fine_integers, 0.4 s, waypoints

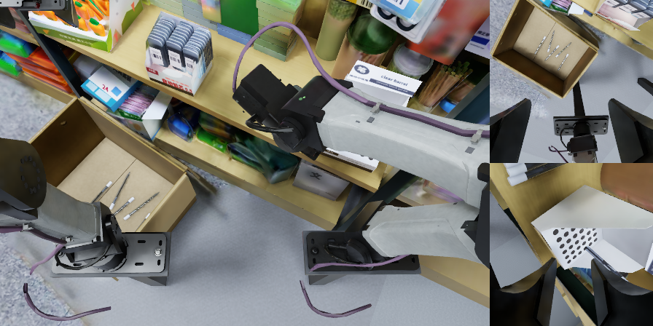R 208 -165 548, 55 -30 -78, 60 -50 62, 39. L 278 271 755, 46 -2 -89, -1 -100 2, 87. Camera -116 -5 1154, 39 -2 -92, -1 -100 1
20824,-16523,54790,22746,11256,5177,3891,27848,27119,75514,30313,-69,7409,8700

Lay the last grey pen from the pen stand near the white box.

20019,-19625,55788,18480,16463,330,3852,27836,27120,75520,30313,-68,7408,8700
